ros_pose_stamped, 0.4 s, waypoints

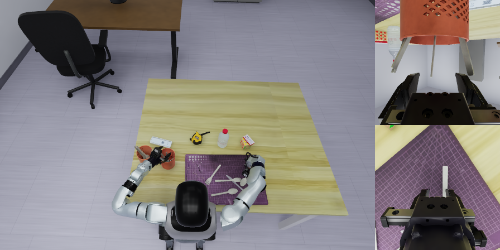R 340 -306 42, 21 -10 -97, -53 -85 -3, 29. L 346 172 160, 81 -50 -31, 52 85 0, 55. Camera -184 20 1184, 57 4 -82, 9 -100 1
right_pose: {position: {x: 0.3405, y: -0.3064, z: 0.0417}, orientation: {x: 0.954, y: -0.274, z: 0.117, w: 0.018}}
right_gripper: {position: 0.0285}
left_pose: {position: {x: 0.3464, y: 0.1718, z: 0.1597}, orientation: {x: 0.219, y: 0.780, z: -0.161, w: 0.564}}
left_gripper: {position: 0.0554}

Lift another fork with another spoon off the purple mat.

right_pose: {position: {x: 0.3338, y: -0.3212, z: 0.0399}, orientation: {x: 0.953, y: -0.277, z: 0.114, w: 0.037}}
right_gripper: {position: 0.0299}
left_pose: {position: {x: 0.3463, y: 0.1718, z: 0.1597}, orientation: {x: 0.219, y: 0.780, z: -0.161, w: 0.563}}
left_gripper: {position: 0.0561}
